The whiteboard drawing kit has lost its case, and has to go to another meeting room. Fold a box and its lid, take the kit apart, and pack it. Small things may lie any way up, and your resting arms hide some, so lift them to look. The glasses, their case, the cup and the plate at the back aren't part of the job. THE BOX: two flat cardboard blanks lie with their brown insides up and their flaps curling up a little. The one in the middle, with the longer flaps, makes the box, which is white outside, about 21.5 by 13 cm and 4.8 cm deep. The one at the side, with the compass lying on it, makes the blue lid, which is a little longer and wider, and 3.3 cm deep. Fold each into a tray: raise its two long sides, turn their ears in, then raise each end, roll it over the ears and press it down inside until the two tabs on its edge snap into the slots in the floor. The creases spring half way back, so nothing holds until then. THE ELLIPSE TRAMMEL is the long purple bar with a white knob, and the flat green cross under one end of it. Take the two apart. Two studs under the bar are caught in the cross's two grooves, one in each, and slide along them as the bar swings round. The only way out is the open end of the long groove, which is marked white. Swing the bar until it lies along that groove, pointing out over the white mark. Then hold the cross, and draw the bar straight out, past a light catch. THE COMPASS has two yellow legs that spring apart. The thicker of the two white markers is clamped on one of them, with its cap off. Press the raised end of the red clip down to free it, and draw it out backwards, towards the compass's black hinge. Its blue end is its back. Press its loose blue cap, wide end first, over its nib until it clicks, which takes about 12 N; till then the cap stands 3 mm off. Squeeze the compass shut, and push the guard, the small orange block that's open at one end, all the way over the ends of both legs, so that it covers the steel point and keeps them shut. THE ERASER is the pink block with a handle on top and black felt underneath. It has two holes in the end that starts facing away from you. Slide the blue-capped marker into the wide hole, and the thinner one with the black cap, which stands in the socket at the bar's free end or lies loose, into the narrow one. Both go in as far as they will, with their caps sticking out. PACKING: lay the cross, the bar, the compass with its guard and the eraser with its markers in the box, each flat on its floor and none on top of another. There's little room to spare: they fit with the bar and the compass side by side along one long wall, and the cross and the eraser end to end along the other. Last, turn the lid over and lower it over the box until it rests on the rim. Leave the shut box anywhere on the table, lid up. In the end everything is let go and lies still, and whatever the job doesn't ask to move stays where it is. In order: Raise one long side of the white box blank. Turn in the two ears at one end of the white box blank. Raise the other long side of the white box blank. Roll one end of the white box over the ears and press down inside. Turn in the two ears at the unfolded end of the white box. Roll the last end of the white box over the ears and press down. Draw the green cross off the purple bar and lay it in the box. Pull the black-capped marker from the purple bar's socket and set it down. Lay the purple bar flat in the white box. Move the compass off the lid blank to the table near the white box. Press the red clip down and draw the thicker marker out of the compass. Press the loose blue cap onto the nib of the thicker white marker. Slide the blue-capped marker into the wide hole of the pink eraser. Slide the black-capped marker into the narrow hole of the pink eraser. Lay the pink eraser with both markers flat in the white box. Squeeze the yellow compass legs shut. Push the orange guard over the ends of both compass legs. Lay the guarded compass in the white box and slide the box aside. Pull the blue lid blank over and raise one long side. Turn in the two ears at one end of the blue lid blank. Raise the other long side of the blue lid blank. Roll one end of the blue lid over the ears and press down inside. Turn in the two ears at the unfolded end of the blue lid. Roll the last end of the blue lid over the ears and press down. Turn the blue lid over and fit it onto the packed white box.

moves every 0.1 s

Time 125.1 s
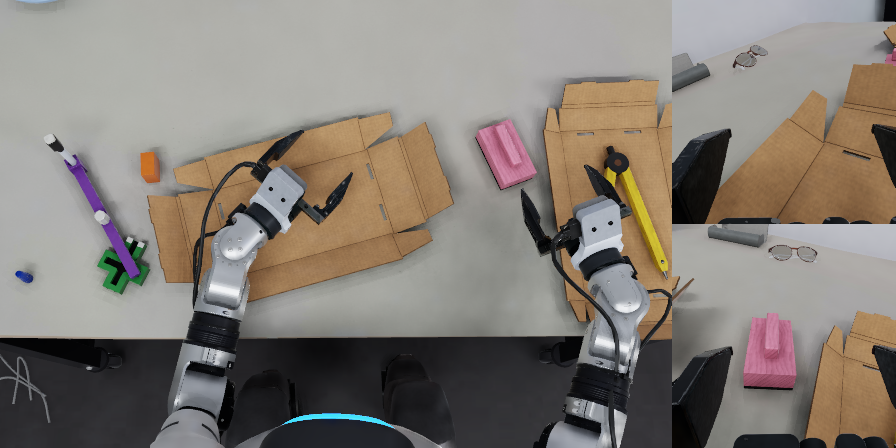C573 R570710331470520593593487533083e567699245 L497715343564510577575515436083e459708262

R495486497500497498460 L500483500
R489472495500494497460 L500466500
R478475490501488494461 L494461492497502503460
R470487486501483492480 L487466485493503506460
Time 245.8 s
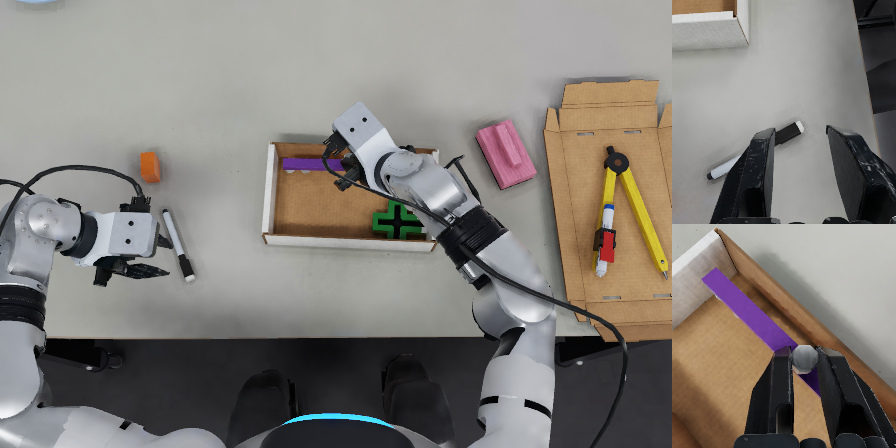C573 R503719341455576546574503568014e545674284 L447711305561579496492501400030e424664262

R497497507503500501490
R497496507503500501490
R497494506504500501490
R497491506504500501490
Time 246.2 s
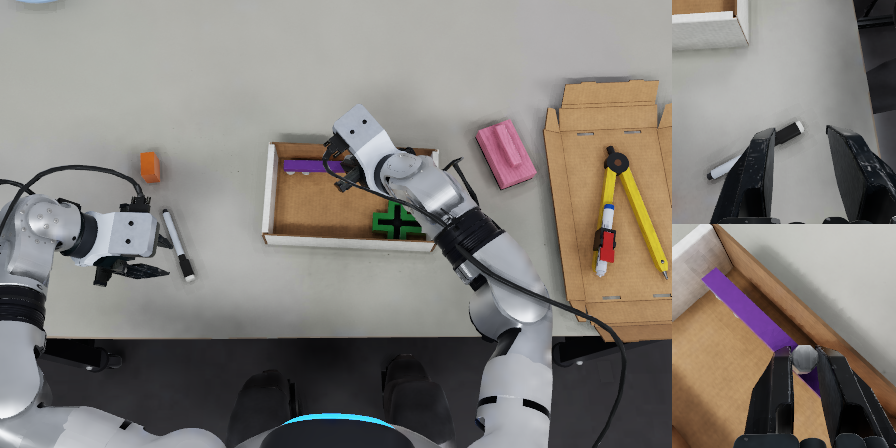C573 R503721341455577546574503568014e545675284 L447711305561579496492501400030e424664262

R497489506504500501490
R498488507504500501490
R497488507504500501490
R497488507504500501490
R498488507504500501490
R497488507503500501490
R497489506503500501490
R498489507504501501490
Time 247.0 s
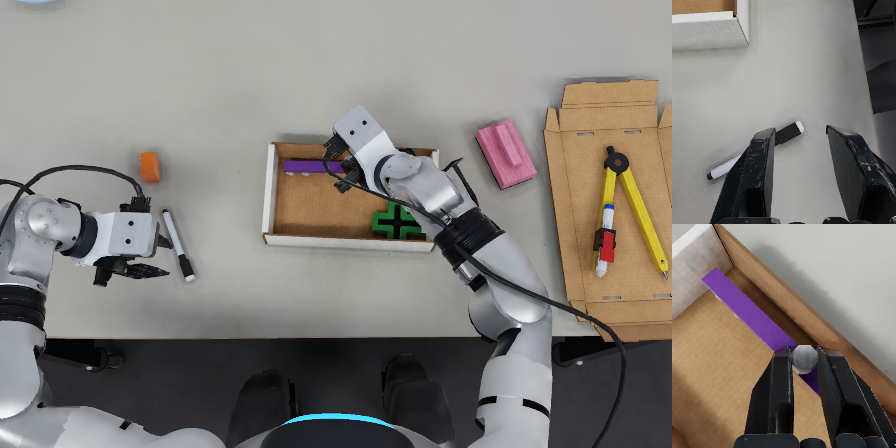C573 R503721341455577546574503568014e545675284 L447711305561579496492501400030e424664262

R497488507504500501490
R497488506504500501490
R498488507504500501490
R497487507504500501490
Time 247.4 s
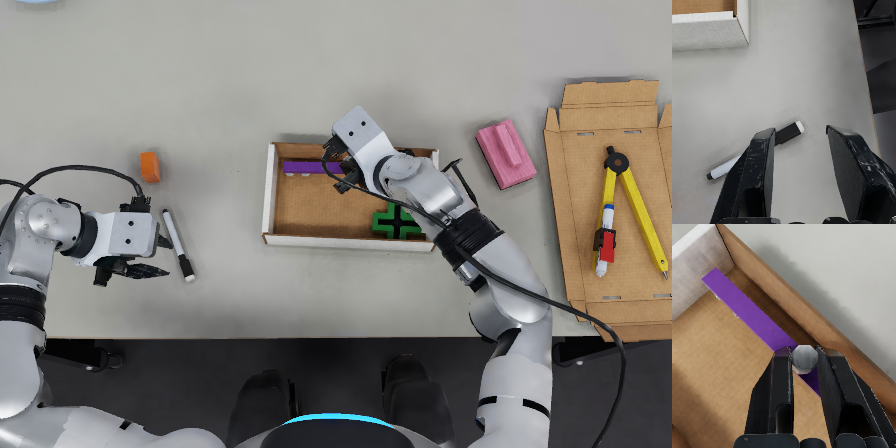C573 R503721341455577546573503568014e545676284 L447711305561579496492501400030e424664262

R498488507503500501490
R498488507503500501490
R498488507504500501490
R497487507504500501490
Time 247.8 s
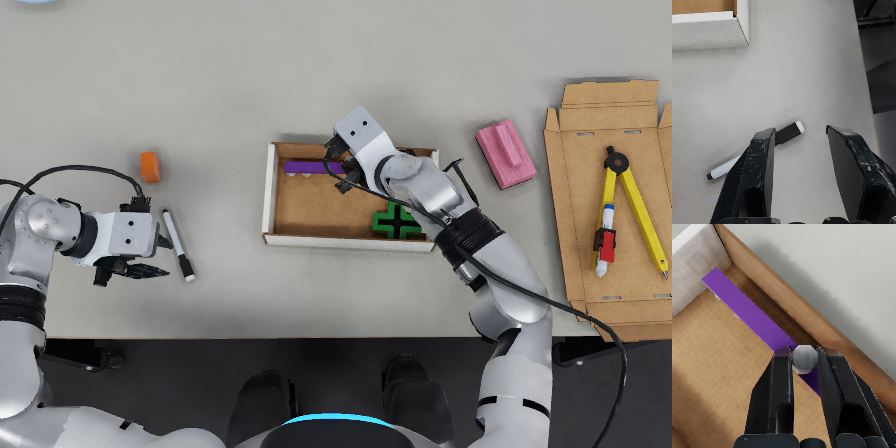C573 R503721341455577546574503568014e545675284 L447711305561579496492501400030e424664262

R496486507504500501490
R497487507504500501490
R497487507504500501490
R497487507504500501490
R497487507504500501490
R497487507504500501490
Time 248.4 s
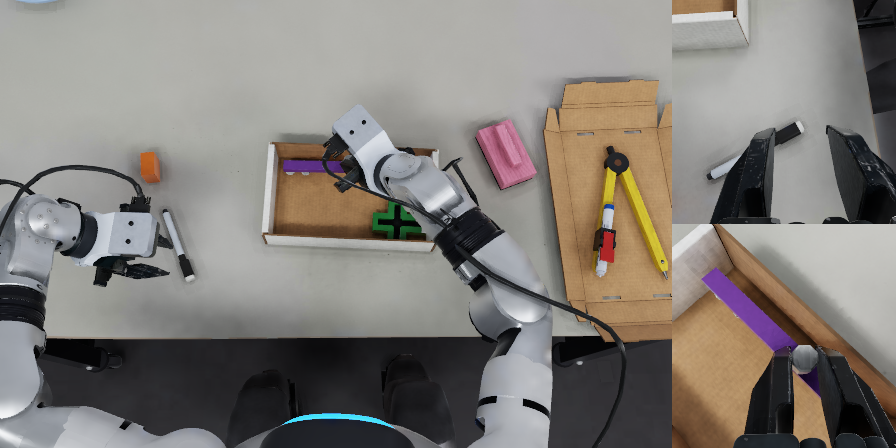C573 R503720341455576546573502568014e545675284 L447711305561579496492501400030e424664262

R497489506503500501490
R498493504
R499496502
R499498501
